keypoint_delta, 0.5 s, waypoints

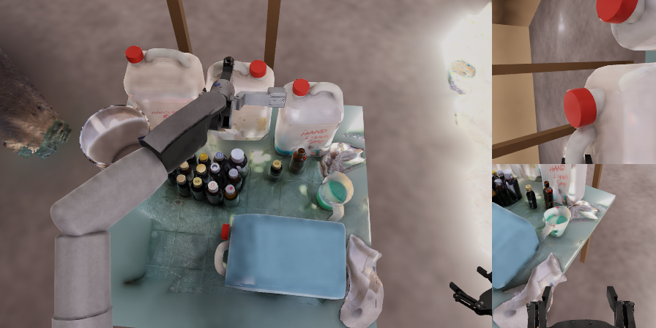R 509 817 75, -34 58 74, 90 -2 43, 70. L -41 743 624, 9 46 88, -6 89 -45, 22. Camera 1109, 0 91 41, 100 0 0

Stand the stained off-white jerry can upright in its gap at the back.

L500530500501481511499520491
